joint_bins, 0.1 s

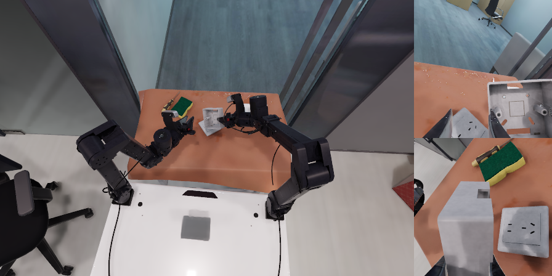R joints 20 89 51 -4 -39 5, 337 -70 171, 30 78 -54, 62 -59 -51, 34. L joints -43 93 18 71 -18 -31, 324 70 172, 90 -42 -13, -31 -81 50, 27. Camera -177 -40 979, 46 3 -89, 9 -100 1

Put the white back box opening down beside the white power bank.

127 127 129 123 133 118 0 138 112 122 113 138 134 86
